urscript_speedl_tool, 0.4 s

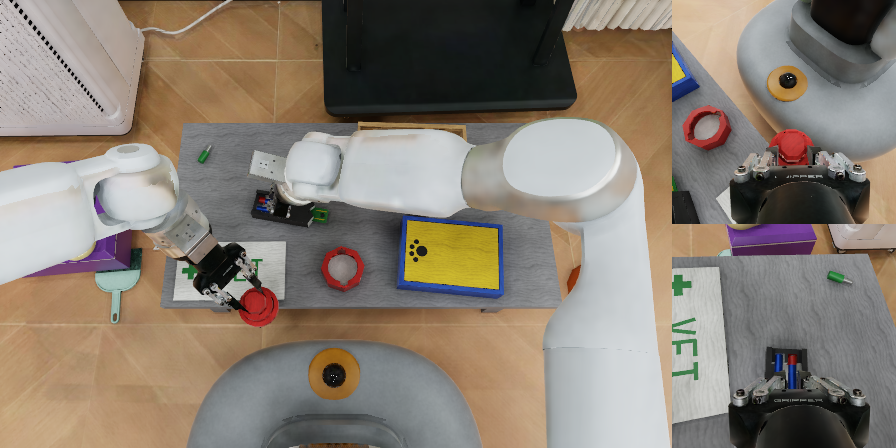R -136 892 372, -37 90 21, 17 -16 97, 15. L -142 796 152, 36 88 -31, -65 0 -76, 36. Camera 1198, 0 94 34, 100 0 0

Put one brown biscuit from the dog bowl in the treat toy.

speedl(in_tool([-0.048, 0.012, -0.160, -0.32, 0.04, 0.16]), a=5) # right
rq_move(201) # right
speedl(in_tool([0.000, 0.000, 0.000, 0.00, 0.00, 0.00]), a=5) # left
rq_move(255) # left
